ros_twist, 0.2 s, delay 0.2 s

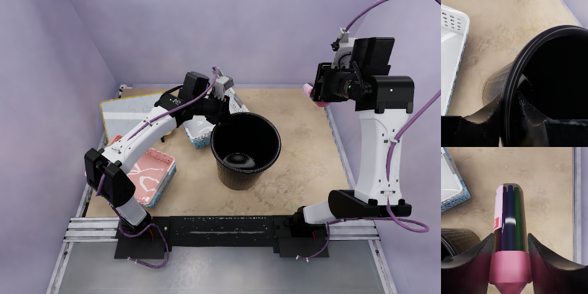R 341 -300 390, 79 1 -61, 1 -100 0, 41. L 334 -27 256, 31 -78 -55, -73 -57 39, 17. Camera -110 10 857, 48 -1 -87, 0 -100 0

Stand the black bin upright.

right_twist: {linear: {x: 0.000, y: 0.000, z: 0.000}, angular: {x: 0.00, y: 0.00, z: 0.00}}
right_gripper: {position: 0.000}
left_twist: {linear: {x: -0.002, y: -0.004, z: -0.001}, angular: {x: 0.00, y: 0.00, z: 0.00}}
left_gripper: {position: 0.058}
